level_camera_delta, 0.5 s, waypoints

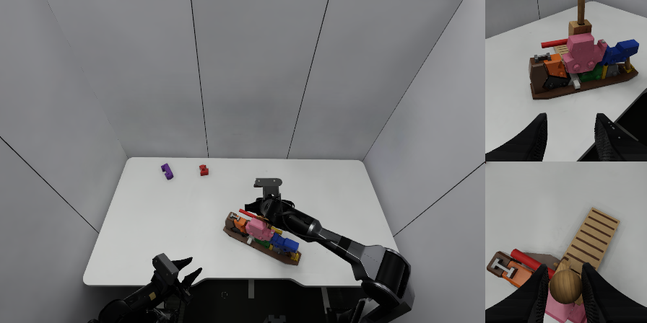R 92 734 420, -5 81 58, 100 1 7, 23. L -125 755 224, 62 44 65, 72 -1 -69, 34. Camera 970, 2 77 63, 100 -2 0

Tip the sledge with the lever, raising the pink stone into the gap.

R501502497499501497477 L500500500500500500501
